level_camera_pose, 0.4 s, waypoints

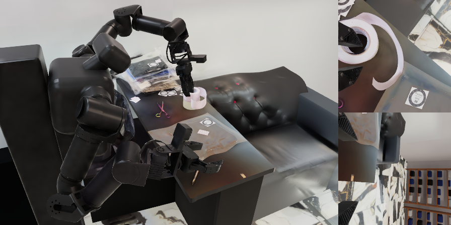R 164 686 784, 80 32 51, 54 -1 -84, 103. L 110 749 1343, 23 97 -11, -46 1 -89, 38. Camera 844, 0 54 84, 100 0 0
R541671446580532551554499416103 L528687586523597489454501411038

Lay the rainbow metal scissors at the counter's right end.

R538674464569555548558499418079 L526676588527596488456501410045
